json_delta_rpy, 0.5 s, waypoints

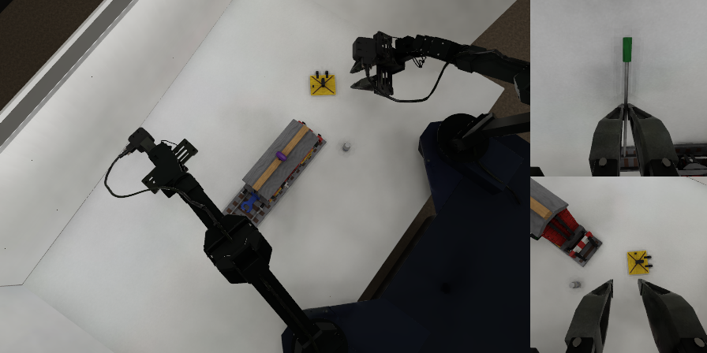R 293 -277 160, 47 32 -82, 57 -82 0, 35. L 521 175 52, 0 0 -100, -12 -99 0, 3. Camera 177 251 1280, 13 -17 -98, -80 -60 0

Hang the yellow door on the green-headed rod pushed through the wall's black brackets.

{"right": {"position": {"x": 0.0, "y": -0.2, "z": -0.1}, "rotation": {"roll": -0.1, "pitch": 0.0, "yaw": 0.0}}, "left": {"position": {"x": -6.5, "y": -1.3, "z": 16.9}, "rotation": {"roll": -0.5, "pitch": -0.8, "yaw": 22.6}, "grip": 0.00}}
